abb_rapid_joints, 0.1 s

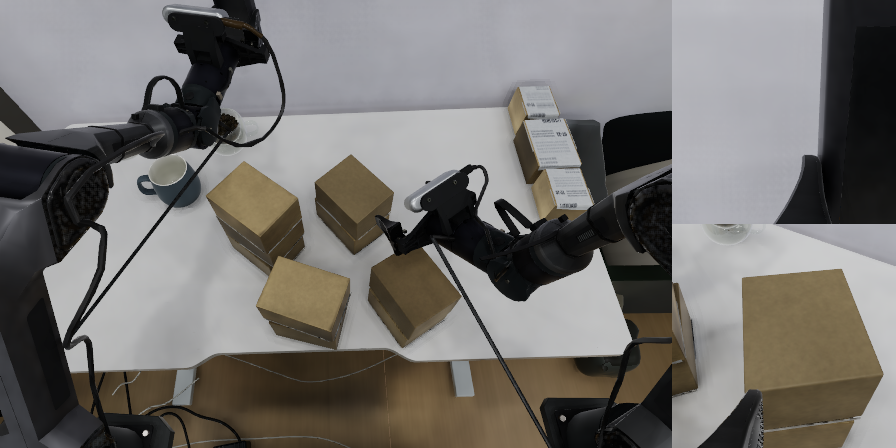R joints 24 111 -27 -9 -52 1, 346 -107 192, 72 49 -49, 57 -82 1, 99. L joints -12 128 -82 -1 -46 2, 611 157 354, 97 -23 7, -23 -97 0, 62. Camera -1 3 770, 48 1 -88, -3 -100 -3
T_ROB_R: MoveAbsJ [23.9,110.8,-26.6,-9.2,-51.7,1.2], vmax, fine, tool0;
T_ROB_R: g_MoveTo 99.4;
T_ROB_L: MoveAbsJ [-12.2,127.5,-82.1,-0.7,-45.5,1.6], vmax, fine, tool0;
T_ROB_L: g_MoveTo 62.0;

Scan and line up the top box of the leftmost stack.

T_ROB_R: MoveAbsJ [30.6,108.6,-29.5,-6.4,-47.2,2.0], vmax, fine, tool0;
T_ROB_R: g_MoveTo 99.8;
T_ROB_L: g_MoveTo 44.7;
